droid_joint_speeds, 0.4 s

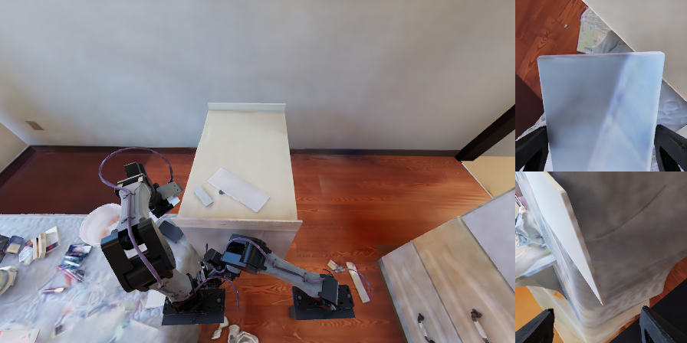R joints 69 163 76 42 -43 71, 66 266 30, -45 73 -52, 5 -56 -83, 58. L joints 28 93 74 -53 7 78, 327 383 342, 32 4 -95, -73 -62 -28, 71. Camera -78 30 1046, 63 -4 -78, -3 -100 2

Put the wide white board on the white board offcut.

[0.00, 0.00, 0.00, 0.00, 0.00, 0.00, 0.35, -0.85, 0.17, 0.49, -0.48, -0.20, 0.26, 0.66]
